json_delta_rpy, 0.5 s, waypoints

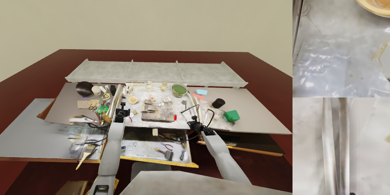R 496 -380 283, 68 25 -69, 32 -95 -3, 16. L 598 292 380, 77 10 -63, -1 -99 -16, 89. Base. Camera 160 60 1114, 63 0 -77, 0 -100 0

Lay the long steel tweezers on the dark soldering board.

{"right": {"position": {"x": 1.5, "y": 20.5, "z": 51.5}, "rotation": {"roll": -0.5, "pitch": -0.5, "yaw": 0.4}, "grip": 0.00}}
